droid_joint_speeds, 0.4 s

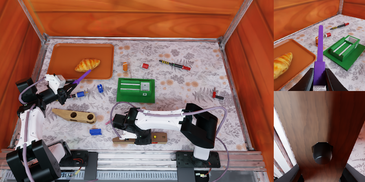R joints 73 105 67 -66 4 -18, 96 -65 43, -1 -27 -96, 100 0 -1, 42. L joints 25 61 33 -12 68 39, 288 268 211, 65 -72 -25, -74 -67 -2, 14. Camera -146 5 957, 48 -2 -88, 0 -100 3

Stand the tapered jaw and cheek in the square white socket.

[0.03, -0.32, 0.15, -0.14, 0.27, 0.21, 1.00, 0.00, 0.00, 0.00, 0.00, 0.00, 0.00, 1.00]
